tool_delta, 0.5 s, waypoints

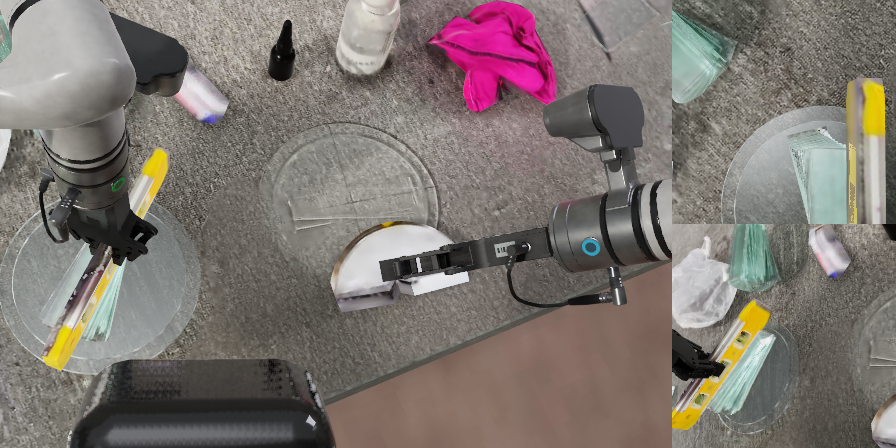R 176 700 286, -67 74 9, 70 59 40, 62. L -96 764 311, 0 100 0, 94 0 -35, 15. Camera 864, 13 90 41, 99 -15 0

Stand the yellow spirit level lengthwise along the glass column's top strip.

R500500500500500500501 L496486503500500505485
